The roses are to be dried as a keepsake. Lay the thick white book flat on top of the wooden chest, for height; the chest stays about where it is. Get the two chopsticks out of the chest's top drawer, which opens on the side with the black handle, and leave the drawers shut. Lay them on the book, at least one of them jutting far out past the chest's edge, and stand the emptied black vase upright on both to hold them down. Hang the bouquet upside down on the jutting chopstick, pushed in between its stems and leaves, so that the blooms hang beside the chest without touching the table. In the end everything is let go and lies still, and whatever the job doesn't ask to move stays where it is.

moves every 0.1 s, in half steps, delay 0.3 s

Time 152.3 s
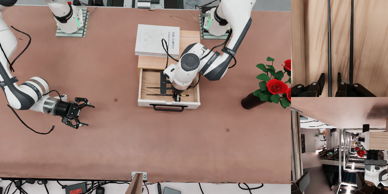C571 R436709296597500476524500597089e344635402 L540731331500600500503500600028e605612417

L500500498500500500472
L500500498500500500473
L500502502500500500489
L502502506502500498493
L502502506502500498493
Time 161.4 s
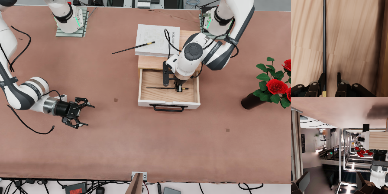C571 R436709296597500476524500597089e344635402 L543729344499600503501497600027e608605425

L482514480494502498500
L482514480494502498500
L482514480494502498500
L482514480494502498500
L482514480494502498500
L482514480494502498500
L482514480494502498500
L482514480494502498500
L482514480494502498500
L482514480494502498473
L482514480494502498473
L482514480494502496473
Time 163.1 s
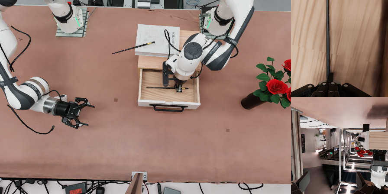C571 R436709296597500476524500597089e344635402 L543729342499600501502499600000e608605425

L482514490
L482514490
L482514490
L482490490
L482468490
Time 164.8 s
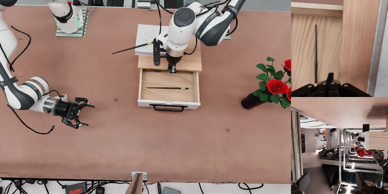C571 R436709296597500476524500597089e344635402 L530702359500600500499500600000e609597441

L449446657500468502500
L459450643500474502500
L470456619500478500500
L476460600500482502500
L484470580500484502500
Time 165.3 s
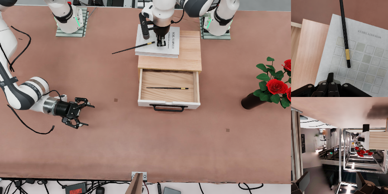C571 R436709296597500476524500597089e344635402 L516695389501600500481500598000e610593455

L489480566500486502500
L499500546500490502500
L503516530500494502500
L502520516
L500520510
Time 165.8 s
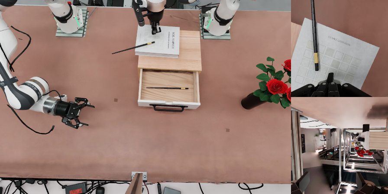C571 R436709296597500476524500597089e344635402 L511694405501600500472500596000e611592461

L496514508
L492510506
L490502506
L488498506
L490498506
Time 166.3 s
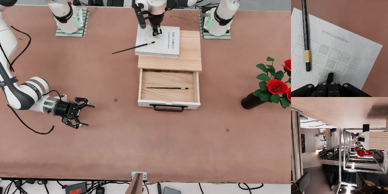C571 R436709296597500476524500597089e344635402 L512700407502600500470500595000e611592461

L490498506
L490498506
L490498506
L490498506
L494498506
L496498506
L496498504
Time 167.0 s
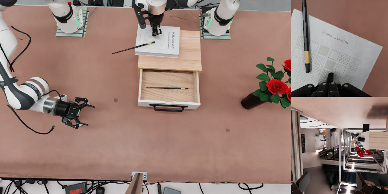C571 R436709296597500476524500597089e344635402 L512700407501600500470501595000e611592461

L498498504
hold
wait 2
L500478502502498500534
L500456502502498500534
L504428492500502500533
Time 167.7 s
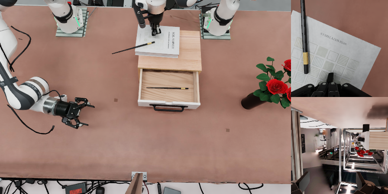C571 R436709296597500476524500597089e344635402 L511700408500600499470501595000e610592461

L512404482500504498520
L535416435498510500506
L558440393498516500500
L577470360500520500500
L587492346502522500500
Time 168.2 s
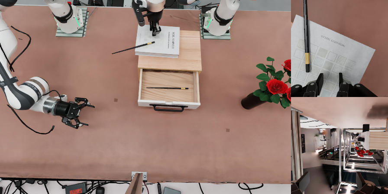C571 R436709296597500476524500597089e344635402 L510695407500600501469499595033e611592461

L583502342502526498500
L571510345502532498500
L559522343500532498500
L555532337498532498500
L555550333496528496500
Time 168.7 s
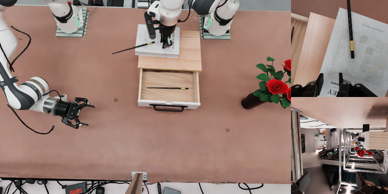C571 R436709296597500476524500597089e344635402 L524692383498600501480498598033e613592457

L555562333494524494500
L547570351494520494500
L539574367494518494500
L528564401494516494500
L519554428494514494500
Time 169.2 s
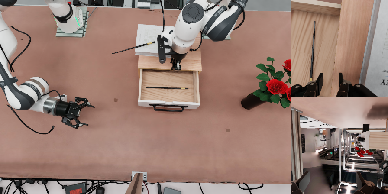C571 R436709296597500476524500597089e344635402 L536701357497600503494497600033e611596443

L513526450494512494500
L509504464492510494500
L511488470492508492500
L513484472492508492500
L513484474492508492500
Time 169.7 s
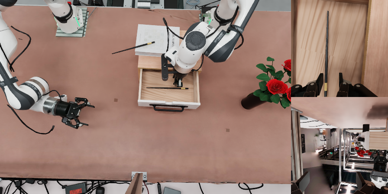C571 R436709296597500476524500597089e344635402 L539715345497600504499496600033e609602430

L514486476492508492500
L512488482494506494500
L508492490498504496500
L506496496
hold
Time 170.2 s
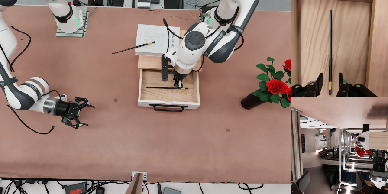C571 R436709296597500476524500597089e344635402 L540714342498600501501499600033e609602430

hold
hold
hold
hold
hold
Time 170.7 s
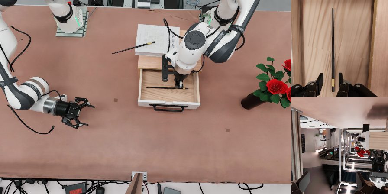C571 R436709296597500476524500597089e344635402 L541713341500600500503500600033e609602430

hold
L498518500
L498536500
L498554500
L496568498
L494572498
L494568498
L496558500
L496546500496494502500
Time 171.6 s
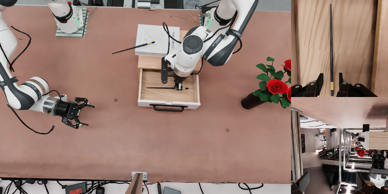C571 R436709296597500476524500597089e344635402 L541720341501600502504498600033e608604427

L496538500496494502500
L498534500496494502500
L498524502496496502500
L498516502496496502500
L498508502496496502500
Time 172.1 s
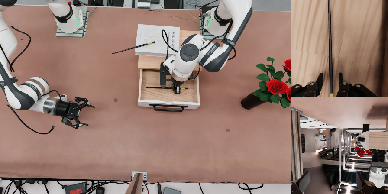C571 R436709296597500476524500597089e344635402 L540728341501600502504498600033e606607423

L498504502494496502500
L498504500494496502500
L498504502496496502500
L500504504
L502500504
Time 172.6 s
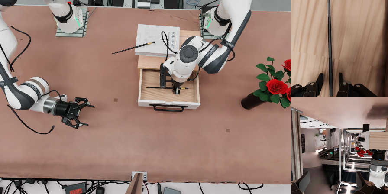C571 R436709296597500476524500597089e344635402 L540730341501600502504498600033e606607422

L502500504
L502500504
L502500504
L502500504
L502500504
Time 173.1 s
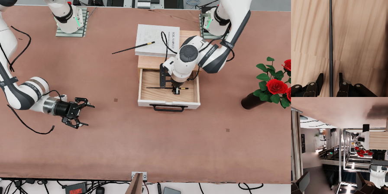C571 R436709296597500476524500597089e344635402 L540731341500600501502499600033e606607422

L502500504
L502500504
L502500504
L502500504500500500466
L502500504500500498466
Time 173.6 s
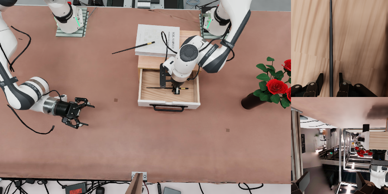C571 R436709296597500476524500597089e344635402 L540731341500600500502500600033e606607422

L502500504500500498467
L502502500500500500484
L502500498500498500493
L502500498500498500493
L502500498500500500493
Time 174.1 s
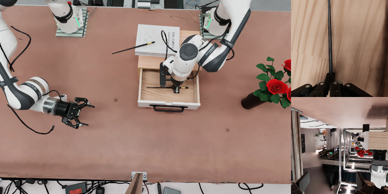C571 R436709296597500476524500597089e344635402 L540731341500600500503500600006e606607423

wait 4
L502476498
L502452498
L502418498
L502386500
L496362510
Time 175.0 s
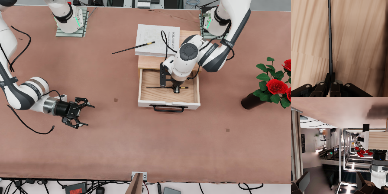C571 R436709296597500476524500597089e344635402 L540731341500600500502500600006e606606424

L486348520
L463362569506500504493
L442382613506498506493
L427404647506494506493
L421418668506488504493
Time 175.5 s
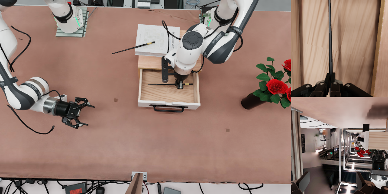C571 R436709296597500476524500597089e344635402 L541713341502600497501503600006e609601431

L419432676506478504493
L419440676506470504493
L425450676506468504493
L429456675506468504493
L439462663506472504493
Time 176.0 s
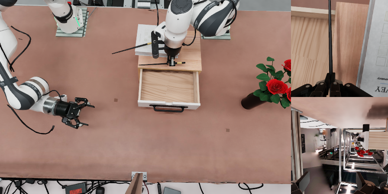C571 R436709296597500476524500597089e344635402 L528697365502600497495503600006e610595446

L449464649506476504493
L460468625506482504493
L466470607506484504493
L474480587506486504493
L475488574506488504493
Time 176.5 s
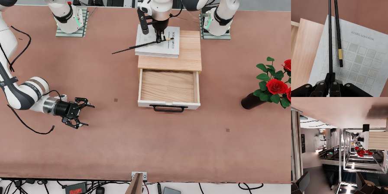C571 R436709296597500476524500597089e344635402 L516693393502600497477503597006e611592458

L483508556506492504493
L487526540506494504493
L487530526506496506493
L486530520506498506493
L482524518506500506493
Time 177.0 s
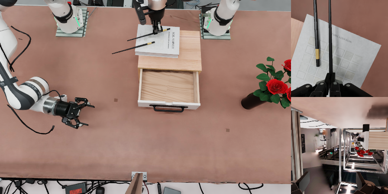C571 R436709296597500476524500597089e344635402 L513694405503600497470504595006e612592463

L478520516506500506493
L474510515506500506493
L472502515506500506493
L472498515506500506493
L474498515508500506493
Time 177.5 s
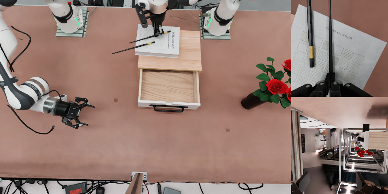C571 R436709296597500476524500597089e344635402 L514700406503600497469504595006e612592463

L474498515508500504493
L474498515508500504493
L474498515508500504493
L476498512506500504493
L482498506
L490496500
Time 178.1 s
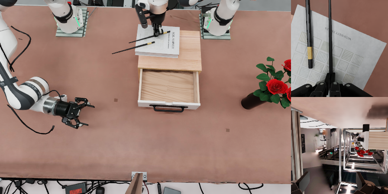C571 R436709296597500476524500597089e344635402 L514700407502600498469503595006e611592463

L496496498
hold
L504496500
L506498500
L506498500
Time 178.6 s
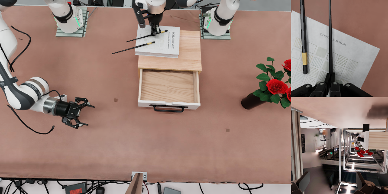C571 R436709296597500476524500597089e344635402 L511700408500600500469500595006e610592461

L506498500
L506498500
L506498500
L506498500
L506498500
L506498500500500500521
L504498500500500500521
L504498500500500500521
L504498500500500500510
L504498500
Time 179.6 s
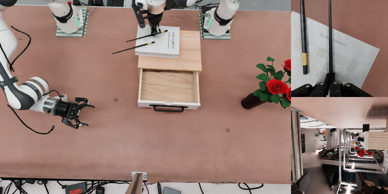C571 R436709296597500476524500597089e344635402 L511700408500600500469500595017e610592461

L502498500
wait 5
L502476502
L502456502
L504430488
L503414472498504502500
L508436422498504502500
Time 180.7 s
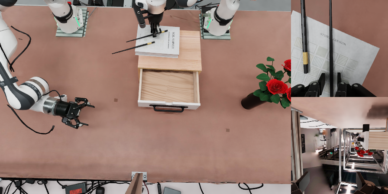C571 R436709296597500476524500597089e344635402 L511699408500600501469499595027e611592462

L514466376498506504500
L519500340
L518522320500504500500
L510538310502506500500
L500548304500506498500
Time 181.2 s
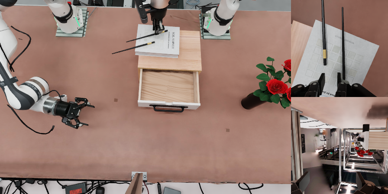C571 R436709296597500476524500597089e344635402 L515685396497600499472501596027e612592461

L496554302500508500500
L494556300498508500500
L496558300496514504500
L498558298494518506500
L502556298490524510500
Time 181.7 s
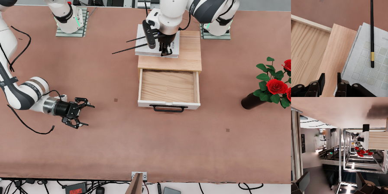C571 R436709296597500476524500597089e344635402 L520688367496600499474499597027e610595448

L504554296486530512500
L508552296484528512500
L510550296486526512500
L510552296486522510500
L508556294488520508500
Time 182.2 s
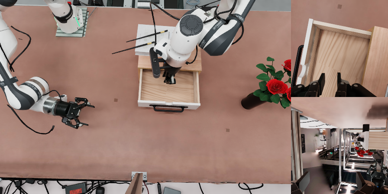C571 R436709296597500476524500597089e344635402 L524694335489599497488501599027e607604428

L506566306490516506500
L506574320492514506500
L503592368494508504500
L502606408496504500500
L503618446
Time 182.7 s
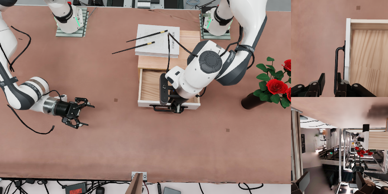C571 R436709296597500476524500597089e344635402 L528698303480598493503508600027e605618410

L501616464
L500608486500498496500
L502600504504498496500
L505580534514498496500
L507560558522498496500
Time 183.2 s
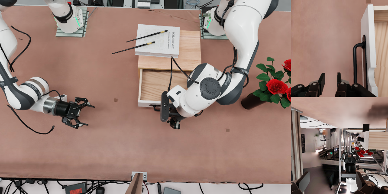C571 R436709296597500476524500597089e344635402 L528714292477597494506507600027e603633400

L507544576528498497500
L508532590534496497500
L510526596536494499500
L512528612540494497500
L512530620542494497500
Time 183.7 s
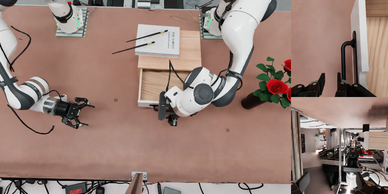C571 R436709296597500476524500597089e344635402 L528721300480598504508498600027e603634400

L512530624542494495500
L512528626544494495500
L512528626544494495500
L512528624542494495500
L512526622542494495500
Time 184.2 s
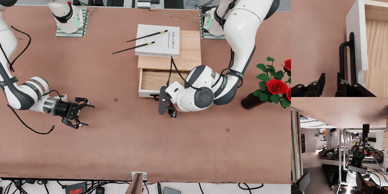C571 R436709296597500476524500597089e344635402 L529722316480595524508477597027e605632400

L512526614536494493500
L512524604530494493500
L512522590522494494500
L512522580514494496500
L509520576510494496500
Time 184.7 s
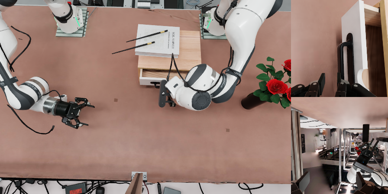C571 R436709296597500476524500597089e344635402 L530723334481588544508457590027e607630401

L509520572508494496500
L509520568506494496500
L509518566504494496500
L509518552504494496500
L509518538504494496500
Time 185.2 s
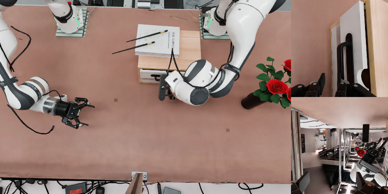C571 R436709296597500476524500597089e344635402 L531723345481585549508452587027e609625403

L509518532504494496500
L509520532506496496500
L506512516508496496500
L506504500508496496500
L504492480508496496500
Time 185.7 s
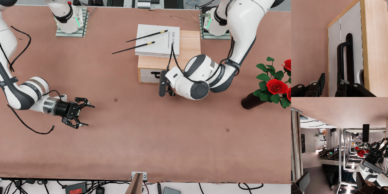C571 R436709296597500476524500597089e344635402 L531723348481586548507453588027e610621406

L503484458508498496500
L497482440
L491490426
L491508436
L491524450
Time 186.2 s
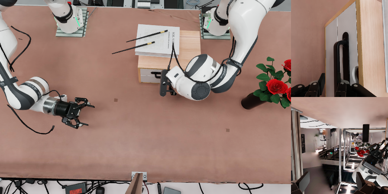C571 R436709296597500476524500597089e344635402 L532718347482585550507450586027e610622406

L493532462498496496500
L495534470498496494500
L497528472496498494500
L497516474
L500504478
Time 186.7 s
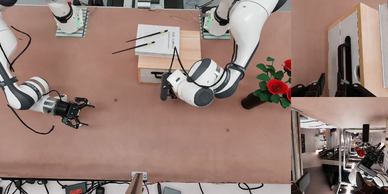C571 R436709296597500476524500597089e344635402 L531717343481584551506449586027e609626403

L502496484
L504492492
L504492500
L502496504
L502498506
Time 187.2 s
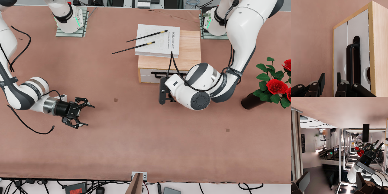C571 R436709296597500476524500597089e344635402 L531720339482585550505450586027e608630401

L502498506
L502498506
L502498506
L502498506
L502498506
L502498504
L502498504
L502498504
L502498504
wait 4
